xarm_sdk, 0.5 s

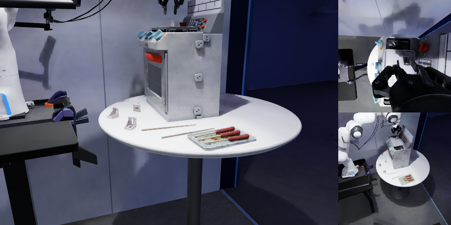R 707 106 454, 5 29 -96, 100 -9 3, 48. Camera 134 -1094 367, 41 86 -29, 90 -43 0
arm.set_servo_cartesian([707.2, 105.6, 454.2, 178.5, -16.9, 85.2])
arm.set_gripper_position(465)

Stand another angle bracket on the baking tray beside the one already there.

arm.set_servo_cartesian([615.0, 109.2, 454.4, 177.3, -8.6, 90.7])
arm.set_gripper_position(585)
